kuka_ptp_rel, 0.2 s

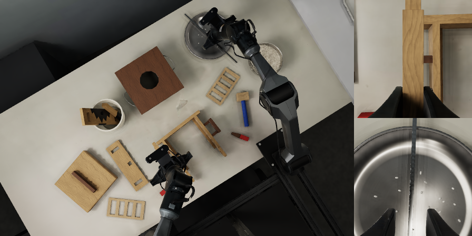R joints -3 138 -116 12 52 -25, 567 -303 71, 40 10 -91, 26 -97 1, 26. L joints -44 87 -62 14 63 -62, 224 96 147, 26 4 -96, 9 -100 -2, 16. Camera 247 52 1331, 8 -5 -100, -52 -86 0

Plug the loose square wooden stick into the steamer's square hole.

R: GRIP(26.3)
L: PTP_REL {A1 -4.00, A2 1.17, A3 -0.06, A4 0.62, A5 -0.39, A6 -4.42}
L: GRIP(0.2)
